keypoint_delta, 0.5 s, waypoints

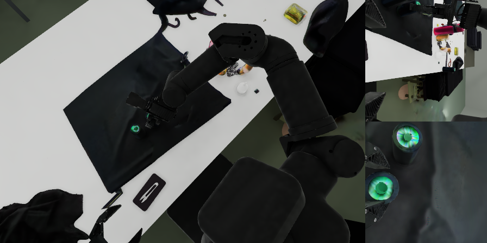R -142 890 260, -31 94 12, 37 0 93, 53. L -166 741 -129, 63 41 66, 73 0 -69, 100. Camera 994, 0 97 26, 100 0 0

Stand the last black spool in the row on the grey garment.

R501502498493499485505499518 L500499501496501502502502495
